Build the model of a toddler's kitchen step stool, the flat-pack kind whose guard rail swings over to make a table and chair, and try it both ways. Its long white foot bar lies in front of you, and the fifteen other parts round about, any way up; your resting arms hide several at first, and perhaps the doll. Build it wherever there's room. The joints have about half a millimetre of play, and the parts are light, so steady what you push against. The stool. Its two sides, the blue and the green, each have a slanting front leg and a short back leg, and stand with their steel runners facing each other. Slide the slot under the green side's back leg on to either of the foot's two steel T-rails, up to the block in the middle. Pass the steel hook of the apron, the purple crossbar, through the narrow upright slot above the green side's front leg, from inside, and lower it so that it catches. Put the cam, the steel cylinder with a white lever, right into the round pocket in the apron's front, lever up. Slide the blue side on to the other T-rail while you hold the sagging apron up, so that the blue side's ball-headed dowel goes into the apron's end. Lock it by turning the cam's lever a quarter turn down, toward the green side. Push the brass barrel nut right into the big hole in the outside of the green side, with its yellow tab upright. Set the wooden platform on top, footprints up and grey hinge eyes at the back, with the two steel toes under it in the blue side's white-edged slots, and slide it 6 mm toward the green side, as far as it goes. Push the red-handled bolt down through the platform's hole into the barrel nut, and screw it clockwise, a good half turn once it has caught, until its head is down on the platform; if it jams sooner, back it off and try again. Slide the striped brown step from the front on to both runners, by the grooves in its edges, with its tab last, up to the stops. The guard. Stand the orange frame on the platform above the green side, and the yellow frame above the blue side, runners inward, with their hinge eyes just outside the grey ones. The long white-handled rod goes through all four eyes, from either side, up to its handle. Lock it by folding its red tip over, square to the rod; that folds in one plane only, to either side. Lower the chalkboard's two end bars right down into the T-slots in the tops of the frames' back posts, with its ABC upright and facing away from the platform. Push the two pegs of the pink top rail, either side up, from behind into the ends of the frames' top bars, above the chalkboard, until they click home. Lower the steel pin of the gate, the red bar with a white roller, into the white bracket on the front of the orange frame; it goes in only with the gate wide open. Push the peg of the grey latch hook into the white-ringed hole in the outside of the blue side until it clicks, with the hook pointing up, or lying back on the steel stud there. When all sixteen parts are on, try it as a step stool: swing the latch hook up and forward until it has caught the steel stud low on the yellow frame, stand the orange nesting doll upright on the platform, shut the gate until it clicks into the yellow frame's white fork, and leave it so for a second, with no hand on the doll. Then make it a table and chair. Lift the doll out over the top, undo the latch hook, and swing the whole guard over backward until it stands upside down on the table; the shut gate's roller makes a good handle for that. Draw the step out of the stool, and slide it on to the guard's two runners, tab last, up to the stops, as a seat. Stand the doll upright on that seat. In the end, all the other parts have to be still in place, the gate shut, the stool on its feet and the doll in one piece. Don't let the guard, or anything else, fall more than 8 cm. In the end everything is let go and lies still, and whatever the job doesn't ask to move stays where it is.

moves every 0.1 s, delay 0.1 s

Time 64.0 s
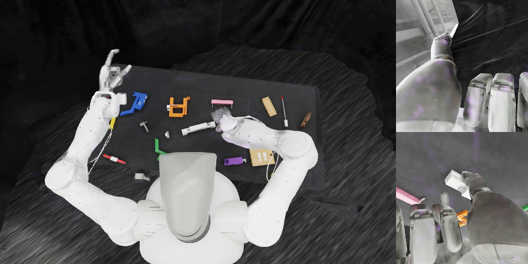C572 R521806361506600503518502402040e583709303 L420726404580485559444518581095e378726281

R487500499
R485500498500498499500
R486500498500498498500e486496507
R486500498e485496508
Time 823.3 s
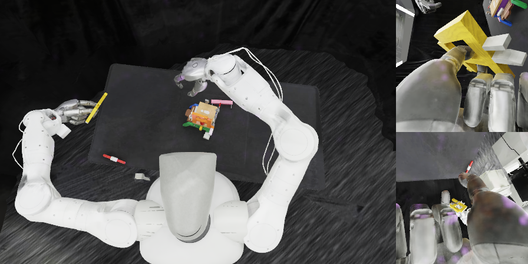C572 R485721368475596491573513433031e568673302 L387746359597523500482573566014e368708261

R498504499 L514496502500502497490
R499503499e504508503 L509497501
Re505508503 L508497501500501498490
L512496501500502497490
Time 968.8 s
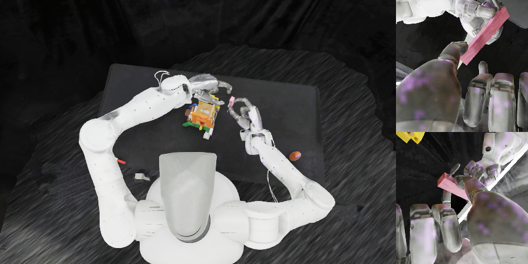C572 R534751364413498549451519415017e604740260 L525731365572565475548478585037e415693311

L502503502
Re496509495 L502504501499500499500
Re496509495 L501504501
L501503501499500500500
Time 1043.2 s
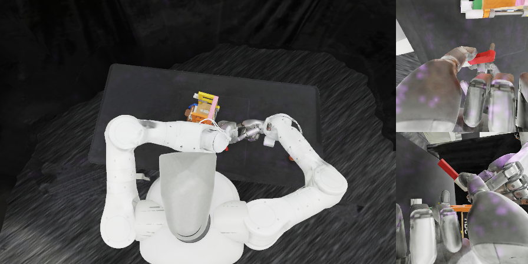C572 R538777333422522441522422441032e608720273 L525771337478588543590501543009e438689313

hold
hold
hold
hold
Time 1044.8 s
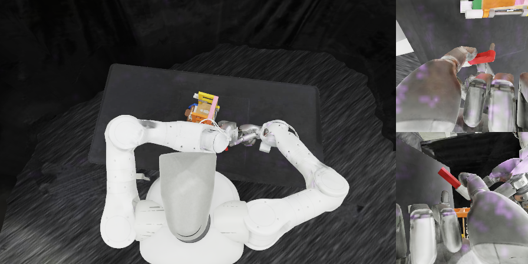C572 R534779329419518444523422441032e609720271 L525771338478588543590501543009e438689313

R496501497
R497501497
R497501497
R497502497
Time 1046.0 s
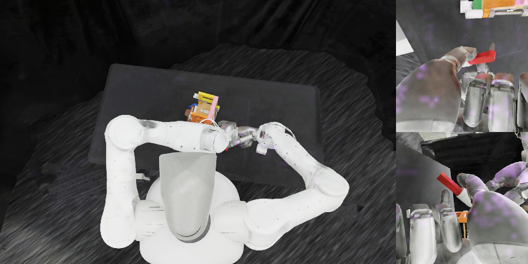C572 R530779326419518444523422441027e609720270 L525771338478588543590501543009e438689313

R497500500500500500492
R498500500500500500493
R498500500
R499500500500500500485
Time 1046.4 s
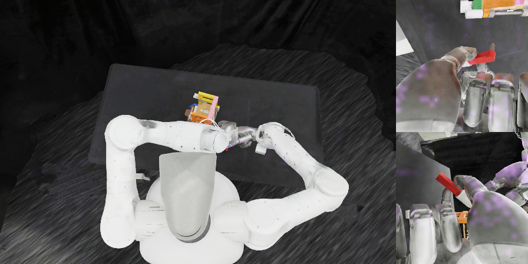C572 R529779326419518444523422441016e609721271 L525771338478588543590501543009e438689313

R500500500500500500486
R500500500500500500493
R500500500500500500493
R500500500500500500493
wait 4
L500500500500500500514
L500500500500500500510
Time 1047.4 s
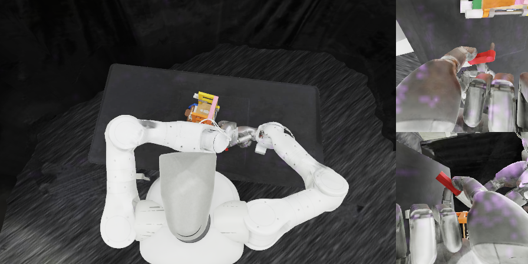C572 R529779327419518444523422441010e609721271 L525771337479588543590501543009e438689313

L500500500500500500506
hold
hold
hold
L499497501500500500518
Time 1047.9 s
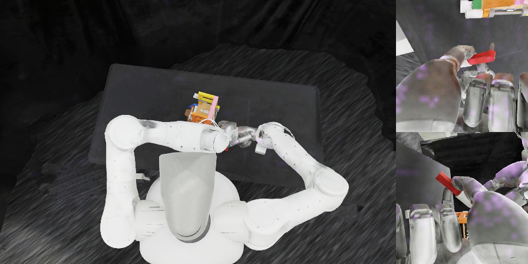C572 R529779327419518444523422441010e609721271 L525771337479588543590501543014e438689313

L499494501500500500518
L499495501500500500510
hold
hold
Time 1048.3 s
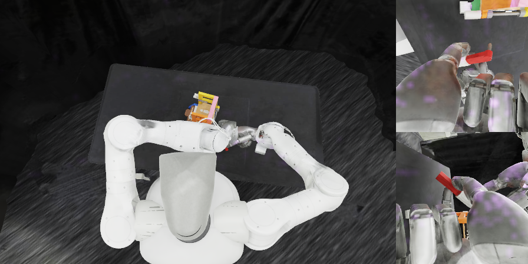C572 R529779327419518444523422441010e609721271 L525769338478587543590501543031e437688313

hold
L501497499
L501494498
L502490497
L502488497
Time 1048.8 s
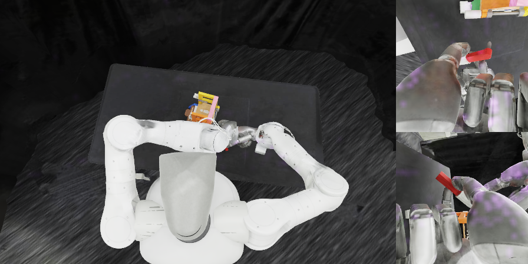C572 R529779327419518444523422441010e609721271 L525768337478587543590501543031e437688313

L501490497e495503501
L501489497e494504501
L502488496
L502490497
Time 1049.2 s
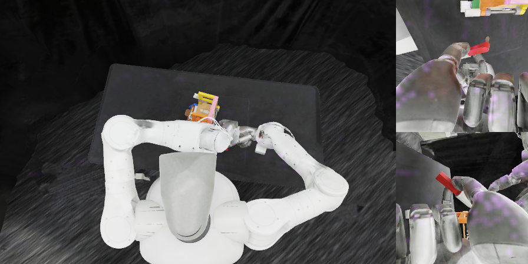C572 R529779327419518444523422441010e609721271 L526763336478587543590501543031e436688313

L501493498
L501494499
L501497499
Le498504501
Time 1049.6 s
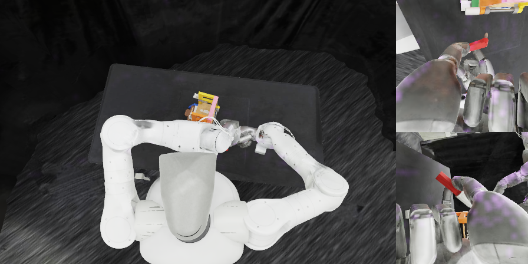C572 R529779327419518444523422441010e609721271 L526760335478588543590501543031e435686312

hold
hold
hold
hold
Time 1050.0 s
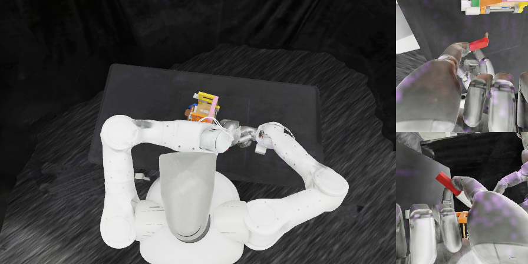C572 R529779327419518444523422441010e609721271 L526760335478588543590501543031e434687313

L497496503499499497500
L494492506499498494500
L491491508499497493500
L491492508499497493500
L491492509498497493500
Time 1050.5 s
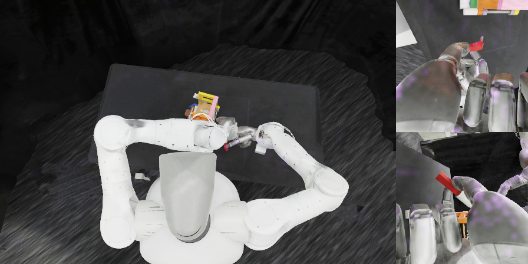C572 R529779327419518444523422441010e609721271 L524757337484590541589495545031e429688312

L491492509498496493500
L493494506499497495500
L493496506499498494500
L491495508499497492500
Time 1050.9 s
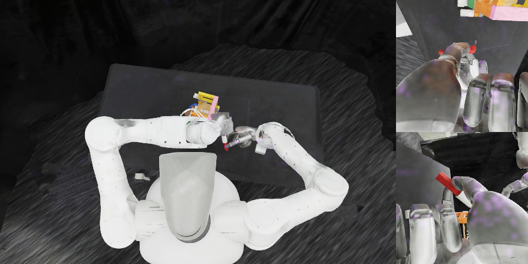C572 R529779327419518444523422441010e609721271 L520754341491592538586488549031e422689311

L490495509498496492500
L490495509498496492500
L493496506499498495500
L492497507499498495500
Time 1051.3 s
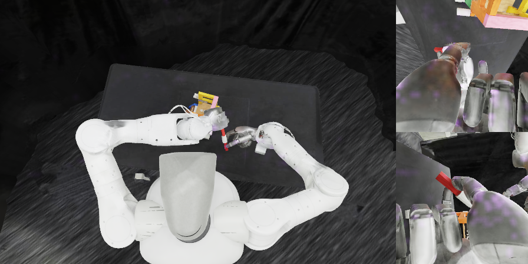C572 R529779327419518444523422441010e609721271 L517752344499593536582480554031e414691310

L491497508498497492500
L489497509498496491500
L489497509498496492500
L493498506499498495500
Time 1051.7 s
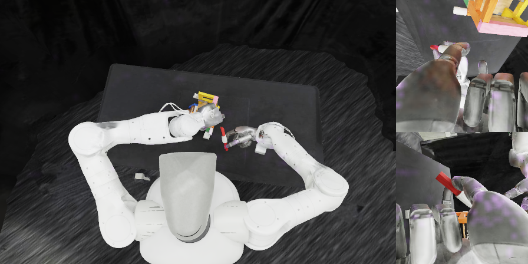C572 R529779327419518444523422441010e609721271 L513751348508594533577473558031e408694308

L493498506499498495500
L491498508498497493500
L489499509498496491500
L489499509498496491500
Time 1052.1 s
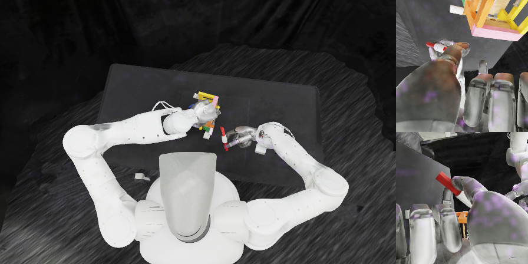C572 R529779327419518444523422441010e609721271 L510750351515594532572468562031e403697306

L493499506499498495500
L493500506499498495500
L491500508498497493500
L489501510498496492500
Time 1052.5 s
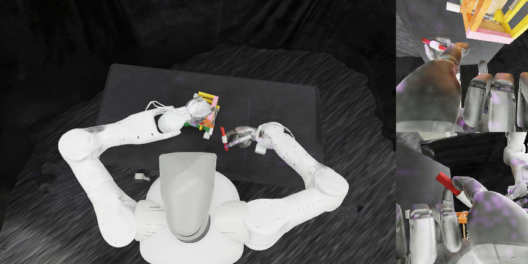C572 R529779327419518444523422441010e609721271 L506749354523593530566462565031e398700304

L490500509498496491500
L493500505499498495500
L493501506499498495500
L491502508498497493500
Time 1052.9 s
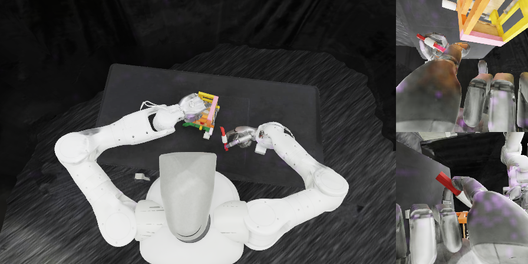C572 R529779327419518444523422441010e609721271 L503749357531591529559458569031e394703302

L489503509498496492500
L489502509498496491500
L493502506499498495500
L493503506499498495500
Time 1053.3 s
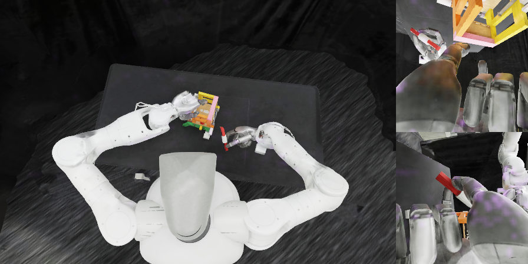C572 R529779327419518444523422441010e609721271 L499750361539587528550454573031e391706299

L492503508498497493500
L489504509498496492500
L490504509498497492500
L493503506498498495500
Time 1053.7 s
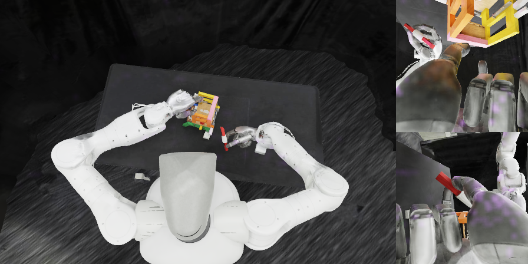C572 R529779327419518444523422441010e609721271 L495751364547584528542451576031e389709297

L493503505499498495500
L491505507499497492500
L490507509498496492500
L490506509498496492500
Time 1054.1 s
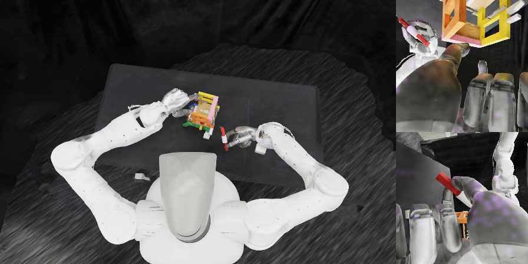C572 R529779327419518444523422441010e609721271 L492753368554580528534449579031e387712296

L493504506499498494500
L493505506499498495500
L491506507498497493500
L490507507498497493500
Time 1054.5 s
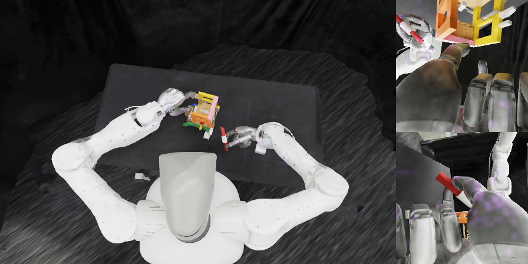C572 R529779327419518444523422441010e609721271 L489755371560575529526448581031e386715295

L492507507498497494500
L493506507499497494500
L495504504499499496500
L496504503499499497500
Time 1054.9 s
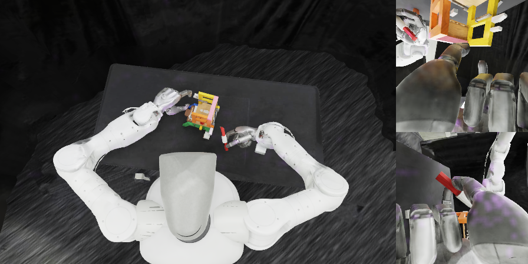C572 R529779327419518444523422441010e609721271 L485757374565570530518448583031e386718294

L496504504499498496500
L495505504499498496500
L496505503499499497500
L496505503499499497500
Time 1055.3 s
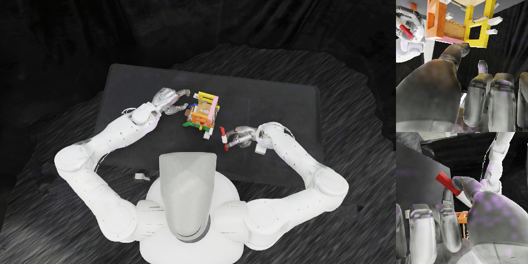C572 R529779327419518444523422441010e609721271 L483759375568567530514448585031e386720294

L497504503500499497500
L497503503500499497500
L497503502
L498503502499499498500
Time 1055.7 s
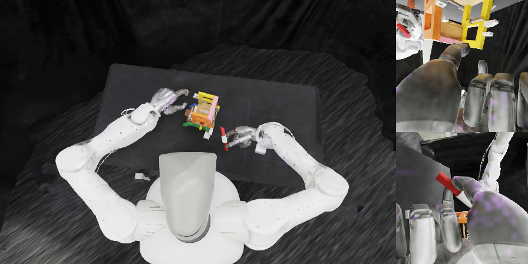C572 R529779327419518444523422441010e609721271 L482761377570565531511448585031e386721294

L498502502
L498502502500499498500
L499502502
L499503501499500499500
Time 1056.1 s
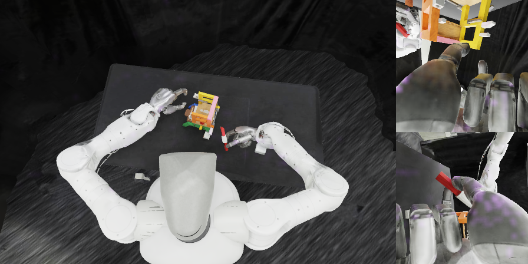C572 R529779327419518444523422441009e609721271 L481762378571563531508449585031e386722293

L498502501499500498500
L498503501
L498503502500499498500
L499503502
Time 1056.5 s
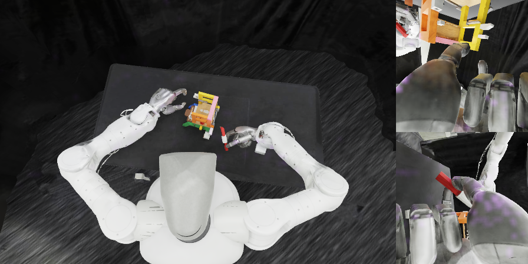C572 R529779327419518444523422441009e609721271 L480763378572562531507449586031e387723293

L499503501500499499500
L498502501499499498500
L498502501
hold
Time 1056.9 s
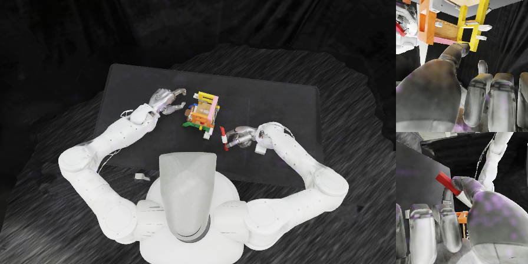C572 R529779327419518444523422441009e609721271 L480764379573560531504450586031e387724293

hold
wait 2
R499494500
R498488500499501500493
R498489501
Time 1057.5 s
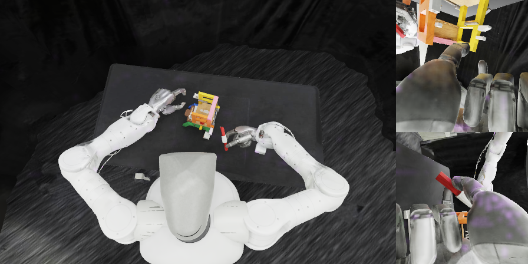C572 R529778326419518444523422442009e609720270 L480764379573560531504450586031e387724293

R498489501
R497487501499501500493
R497486501
R497487501499501500493
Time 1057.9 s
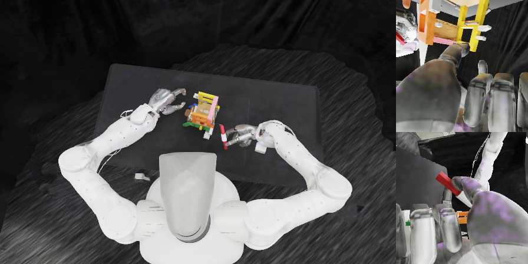C572 R528772327418517445522421442009e610718269 L480764379573560531504450586031e387724293

R497487501498502499493
R498487501
R498487501499501500493
R497487501499502500493
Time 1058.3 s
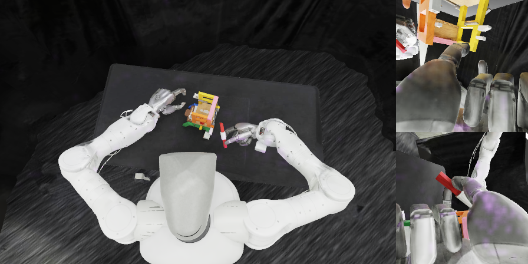C572 R527767327417516447521420444009e611716268 L480764379573560531504450586031e387724293

R496487501
R496487501499502500493
R496487502
R497487502498502500493
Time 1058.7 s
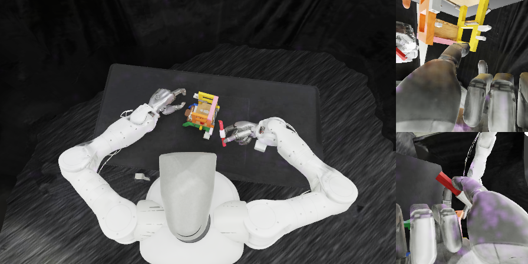C572 R525761328416515449519419444009e611714267 L480764379573560531504450586031e387724293

R496487501
R496487501499502499493
R497488501
R497489501498502500493
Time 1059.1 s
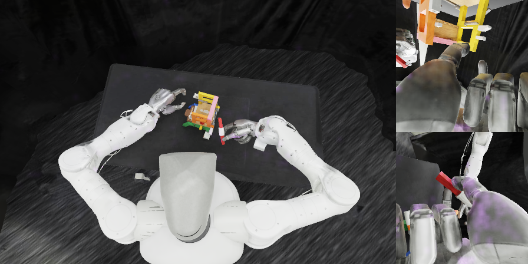C572 R523755328414515450517418446009e612713266 L480764379573560531504450586031e387724293

R495488501498502500493
R495487502498502500494
R495487502498503500494
R495487501498503499494
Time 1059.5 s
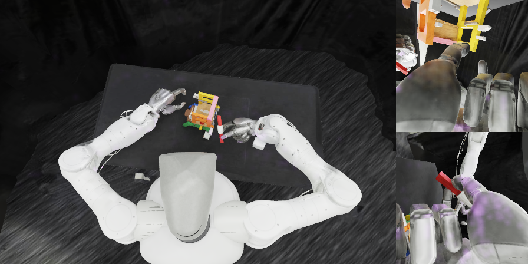C572 R521750329413513453516416448009e612711266 L480764379573560531504450586031e387724293

R495487501498502499494e500490501
R495487502498502500494e500490502
R496489502
R495490501498502500494
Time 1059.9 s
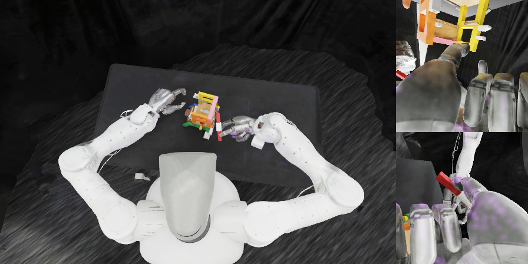C572 R519745330411512455514415449009e612708266 L480764379573560531504450586031e387724293

R494488501498503500494
R494488502498503499494
R493488502497503499494
R493488502497503500494
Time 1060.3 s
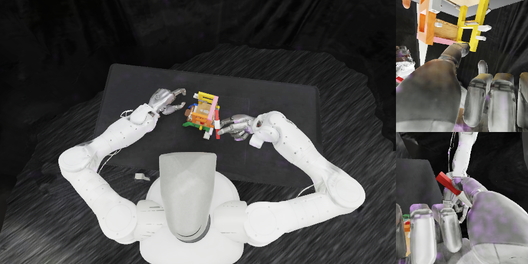C572 R517740330409511459511413452009e612707266 L480764379573560531504450586031e387724293

R493488502498503500494e499490502
R493488501498503500494e499488502
R494490501498502500494
R494491502497503499494
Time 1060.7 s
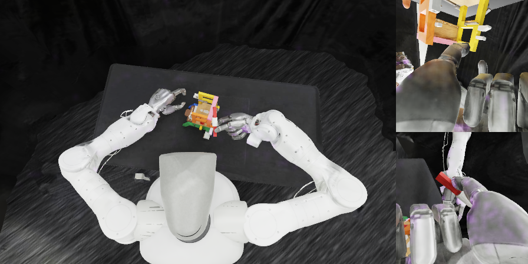C572 R514735331408509463510411454009e612704267 L480764379573560531504450586031e387724293

R492490502497504499494
R490490502497504500494
R490491502497504500494
R491490502496504499494
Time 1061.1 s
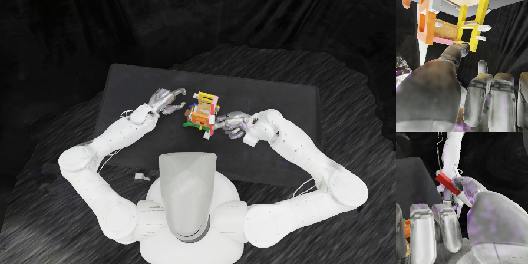C572 R510730332406508468507409458009e611701269 L480764379573560531504450586031e387724293

R491490502496504499494
R493493502498503500494
R491496502497503500494
R488496503496505500494
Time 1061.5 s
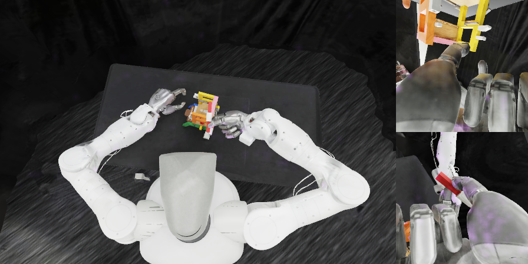C572 R507727334404507473504407462009e610697271 L480764379573560531504450586031e387724293

R487496503495506499494
R487495503495506499494e494486508
R488496502496505500494e494485507
R489501503496504500494
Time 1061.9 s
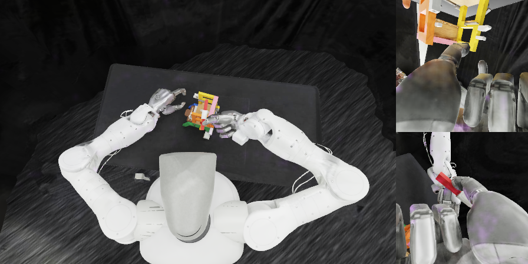C572 R502725335402505481501405469009e608693274 L480764379573560531504450586031e387724293

R488505503496505499494
R488506503496506499494
R487506503495505500494
R487507503495505500494e490487510
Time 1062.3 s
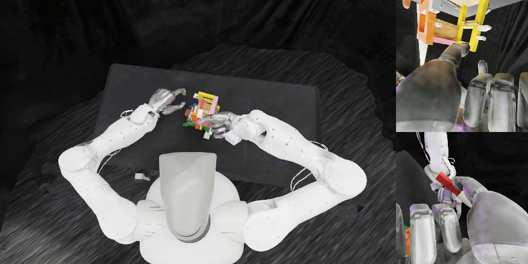C572 R497727337401505488498403475009e605691277 L480764379573560531504450586031e387724293

R489509502496505499494e490486509
R491510502497504499494
R492511502497503500494
R492511502497504500494
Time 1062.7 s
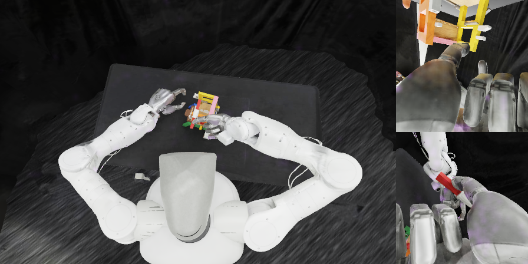C572 R492730338400505495496402481009e602687282 L480764379573560531504450586031e387724293

R491511502497504500494e491494510
R491511502497503500494e489492510
R492510502497503499494
R493511502497503499494
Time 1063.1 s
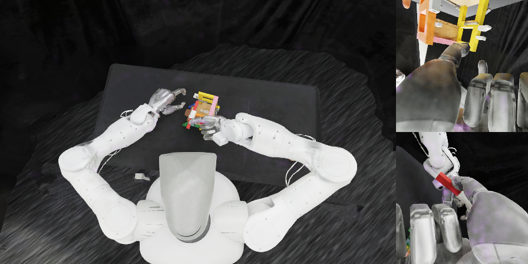C572 R489735339400505500496401485009e598686286 L480764379573560531504450586031e387724293

R493512501498503500494
R494512501498503500494
R494513501497503500494
R493513502497503500494
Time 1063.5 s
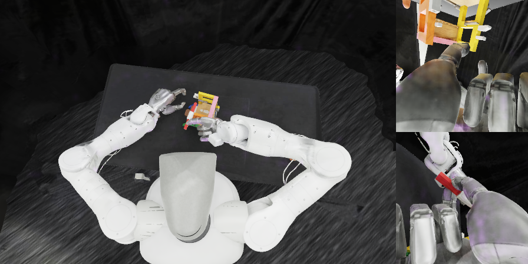C572 R486740340400505504495401489009e596687289 L480764379573560531504450586031e387724293

R493513501498502500494
R494512501498502499494
R495511501498502499494
R495511501498502500494
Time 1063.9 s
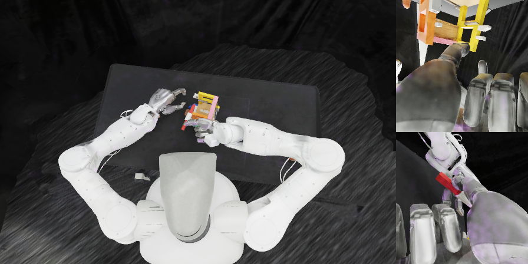C572 R484745340400506508494400493009e593689293 L480764379573560531504450586031e387724293

R495513501498502500494
R495513501498502500494
R495513501498502500494
R496514501499502500494
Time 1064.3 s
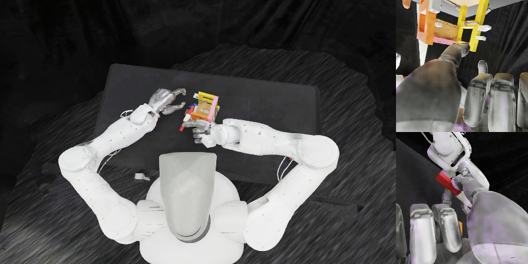C572 R481751341401506511494400496009e591692296 L480764379573560531504450586031e387724293

R496514501499502500494
R495514501498502500494
R496512501498502500494
R497511500
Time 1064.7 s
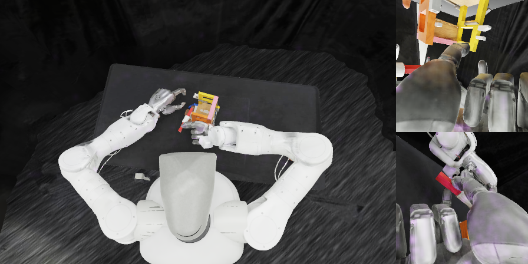C572 R480756342401506514494400498009e589695298 L480764379573560531504450586031e387724293

R497511500499501500494
R497511500
R497510500499501499494
R498508500
